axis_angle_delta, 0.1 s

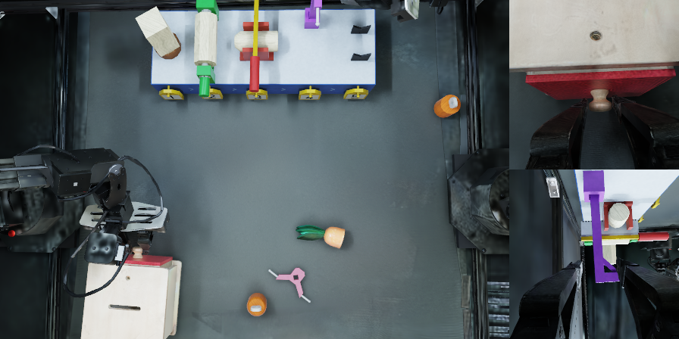R 350 -151 202, 3 78 -62, -100 4 1, 33. L -93 239 58, -70 3 -71, 4 100 0, 24. Camera -5 -37 868, 8 6 -99, 0 -100 -6

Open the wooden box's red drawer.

right position: 0.0 0.0 0.0; gripper: 3.4
left position: 3.3 -0.3 0.0; rotation: -0.58 0.11 -0.81 0.2; gripper: 1.2
